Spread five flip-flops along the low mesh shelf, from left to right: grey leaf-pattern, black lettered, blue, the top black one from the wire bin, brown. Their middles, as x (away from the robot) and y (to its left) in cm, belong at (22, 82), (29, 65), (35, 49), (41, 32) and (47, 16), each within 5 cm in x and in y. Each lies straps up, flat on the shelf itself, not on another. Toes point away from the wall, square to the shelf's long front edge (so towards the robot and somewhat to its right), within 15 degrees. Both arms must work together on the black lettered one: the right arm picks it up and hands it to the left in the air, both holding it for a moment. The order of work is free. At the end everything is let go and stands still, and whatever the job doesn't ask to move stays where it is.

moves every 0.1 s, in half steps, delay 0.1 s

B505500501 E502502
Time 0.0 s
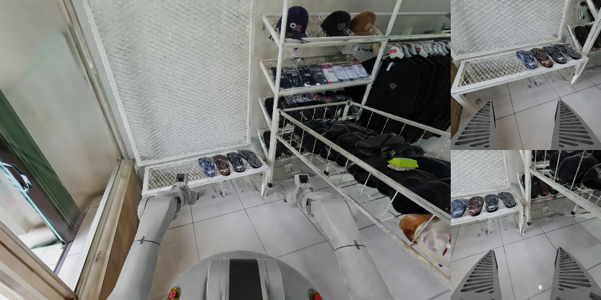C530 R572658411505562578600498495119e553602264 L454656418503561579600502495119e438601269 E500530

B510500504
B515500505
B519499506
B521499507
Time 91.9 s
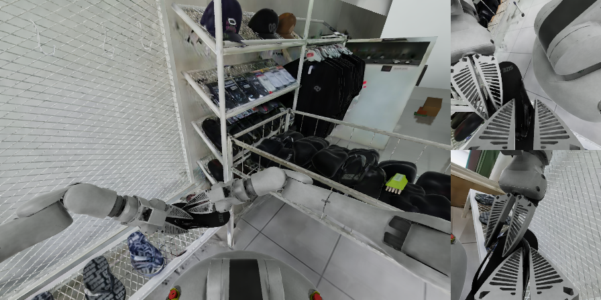C531 R459632373412547510475438574010e583589295 L461641361559574532475555420035e381556257 E500530

hold
hold
hold
L502500500498500500465
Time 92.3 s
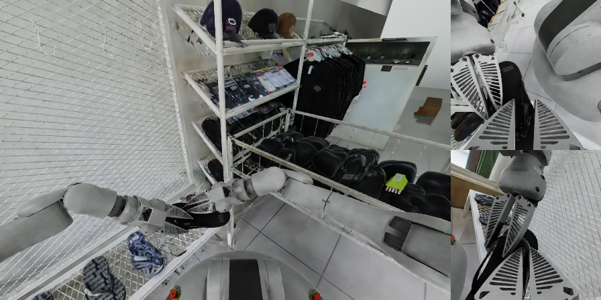C531 R459632373412547510476438575010e583589295 L461641361559574532475555420035e381556257 E500530

L502500500498500500465
L500500502500500500484
L500500502500500500486
L500500500500500500486
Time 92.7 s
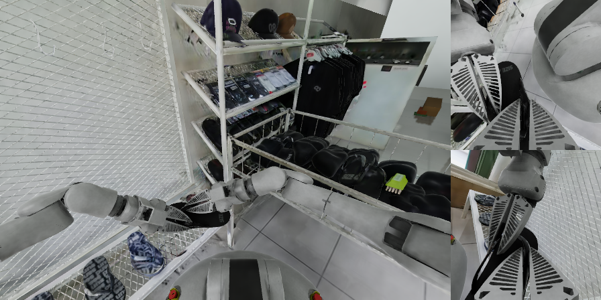C531 R459632374412547510476438575010e583589295 L461641361559574532475554420014e381556258 E500530

L500500500500500500486
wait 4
R500502498500500500539
R500502498500500500539
R500500498500500500530
R500500500500500500506
hold
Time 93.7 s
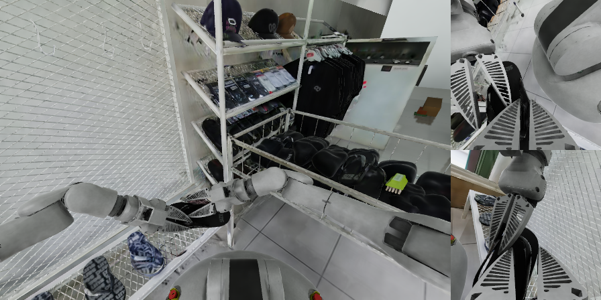C531 R459632373412547510476438575046e583589295 L461641361559574532475554420014e381556258 E500530

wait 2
R510494498
R518488494
R540474489 L496504506500494498490
R556464486 L494508512498486496490
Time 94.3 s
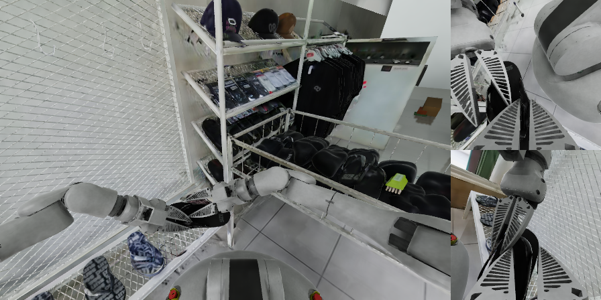C531 R461630372412546510476438575047e586588294 L461641361559574532476554420014e381556257 E500530

R570470500490512500500 L491514518498474492490
R576478514480524501500 L493518522498466488490
R573492526474528501500 L491526522494462488490
R565498530472530501500 L489526526494458486490
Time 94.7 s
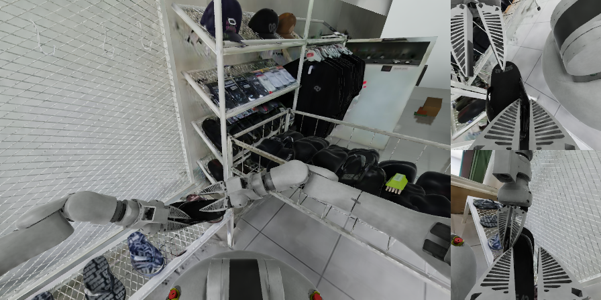C531 R474624373413546515485445582047e596587289 L459644366557571542495554416014e382560253 E500530

R559498532472530501500 L487524530496458486490
R559498534474530503500 L487526528496458486490
R559498536474532503500 L489524528494458486490
R559498534472532503500 L491524528494456486490
